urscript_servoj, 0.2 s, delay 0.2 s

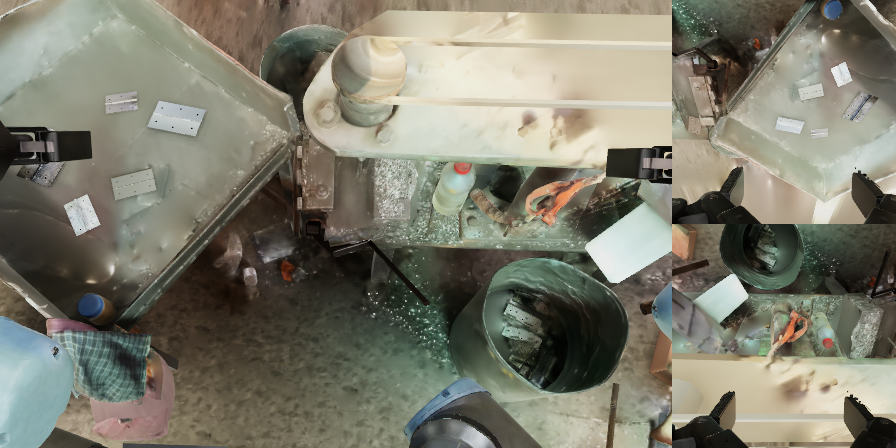R joints 44 -126 110 -95 -72 -41, 371 -323 426, 45 0 -89, 1 100 0, 88. L joints 73 -128 112 -104 -82 -16, 370 324 441, 50 0 -87, -2 100 -2, 88. Camera 80 -1 990, 36 2 -93, 3 -100 -1
servoj([0.7762, -2.2046, 1.9267, -1.6494, -1.2485, -0.7100]) # right
rq_move(0) # right
servoj([1.2722, -2.2286, 1.9497, -1.8109, -1.4369, -0.2706]) # left
rq_move(0) # left

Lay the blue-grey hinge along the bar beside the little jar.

servoj([1.3901, -2.1443, 1.9792, -1.8944, -1.5065, -0.1440]) # left
